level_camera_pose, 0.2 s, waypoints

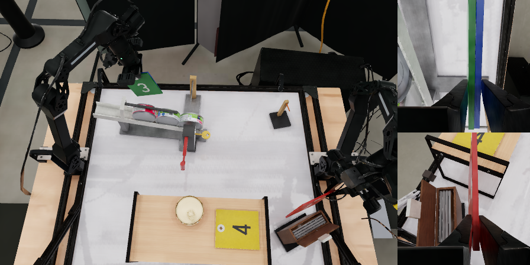R 367 783 166, -56 77 -31, -40 7 91, 5. L -195 851 593, 23 97 -3, 8 1 100, 10. Camera 1066, 1 92 40, 100 -1 0
R592696292444577469460507591005 L451713398523597497508501600010

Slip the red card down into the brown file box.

R593696289444575466457508590000 L451713398524597497509501600000
